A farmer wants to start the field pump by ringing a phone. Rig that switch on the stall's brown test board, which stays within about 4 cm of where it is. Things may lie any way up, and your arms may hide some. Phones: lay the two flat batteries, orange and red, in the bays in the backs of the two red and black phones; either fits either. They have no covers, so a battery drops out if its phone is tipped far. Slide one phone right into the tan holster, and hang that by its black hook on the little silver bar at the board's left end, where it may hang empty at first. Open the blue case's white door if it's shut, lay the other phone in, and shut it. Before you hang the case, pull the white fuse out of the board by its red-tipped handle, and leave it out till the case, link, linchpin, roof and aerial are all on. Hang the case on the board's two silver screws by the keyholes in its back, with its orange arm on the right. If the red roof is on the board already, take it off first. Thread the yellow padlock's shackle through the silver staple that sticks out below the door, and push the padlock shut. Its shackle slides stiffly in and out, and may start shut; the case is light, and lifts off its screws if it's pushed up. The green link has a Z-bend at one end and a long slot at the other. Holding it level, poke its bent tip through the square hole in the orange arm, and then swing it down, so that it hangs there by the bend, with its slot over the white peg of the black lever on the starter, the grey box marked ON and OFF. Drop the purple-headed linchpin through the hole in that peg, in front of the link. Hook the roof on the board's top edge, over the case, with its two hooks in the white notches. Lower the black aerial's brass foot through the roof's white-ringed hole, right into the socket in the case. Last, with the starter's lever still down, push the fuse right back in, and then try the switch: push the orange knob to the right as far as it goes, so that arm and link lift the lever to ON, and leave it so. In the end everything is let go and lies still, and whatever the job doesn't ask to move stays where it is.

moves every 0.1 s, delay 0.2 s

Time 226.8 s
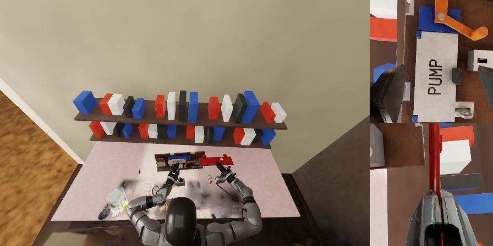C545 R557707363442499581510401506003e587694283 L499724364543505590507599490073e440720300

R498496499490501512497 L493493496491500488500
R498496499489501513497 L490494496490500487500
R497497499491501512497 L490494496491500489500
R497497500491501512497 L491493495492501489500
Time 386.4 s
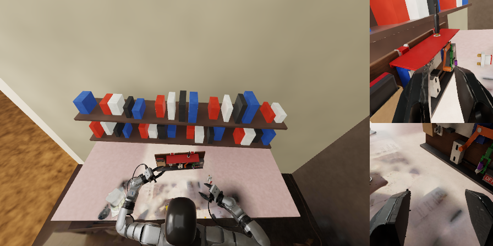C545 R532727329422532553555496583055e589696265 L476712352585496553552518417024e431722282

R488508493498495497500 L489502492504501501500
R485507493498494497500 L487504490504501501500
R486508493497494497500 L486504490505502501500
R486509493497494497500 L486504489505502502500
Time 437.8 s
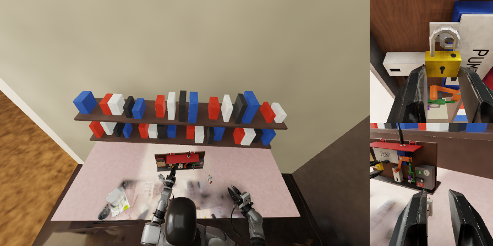C545 R573713328449504586586500551021e583701244 L491735367524497597499400497030e467746278

L498503504
L499503502
L499503501
L499503501
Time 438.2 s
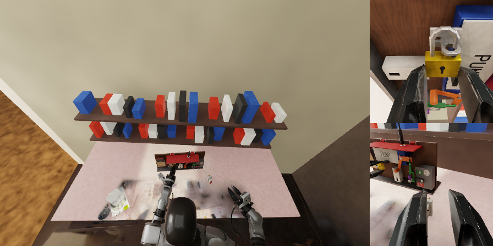C545 R573713328449504586586500551021e583701244 L491735369524497597499400497030e468746279

L499502501
L499502501
L499502501
hold
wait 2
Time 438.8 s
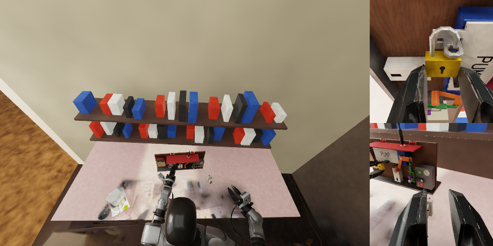C545 R573713328449504586586500551021e583701244 L490736369524498597499400498030e468746279

hold
L502500499500501501490
L504500499500503501490
L505500498500505500490
L506500498500507500490
L505500498500506499490
L502500499500504499490
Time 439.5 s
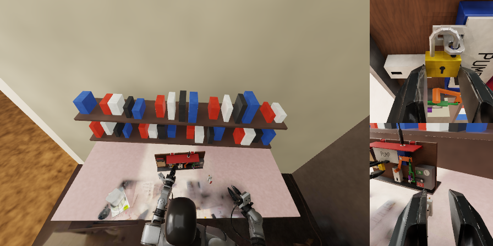C545 R573713328449504586586500551021e583701244 L492736369527498596500400498030e468746279

hold
Le504501499
Le505501499
hold
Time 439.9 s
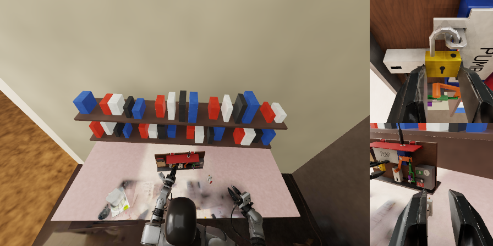C545 R573713328449504586586500551021e583701244 L493736368532498595500400498030e466746280

hold
hold
hold
L500503500500500503490
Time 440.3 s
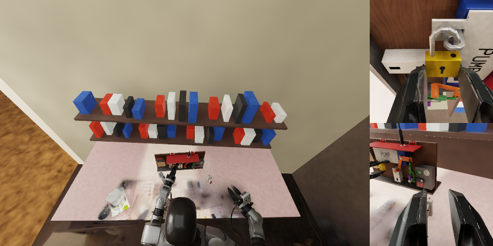C545 R573713328449504586586500551021e583701244 L493735368532497595499400498030e467746279

L501505500499501507490
L501506500500501513490
L502506500500501517490
L502506500500500520490
L502506500500499521490
